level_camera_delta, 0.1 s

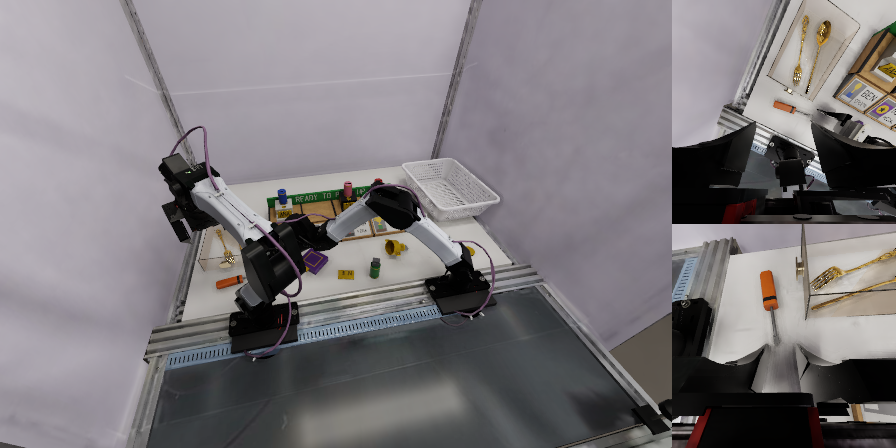R -238 734 581, -90 38 -19, -17 9 98, 44. L -360 528 547, -37 81 45, 77 0 63, 89. Camera 756, 0 68 74, 100 0 0

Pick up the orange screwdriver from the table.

R467485480507484515499 L500500500500500500501
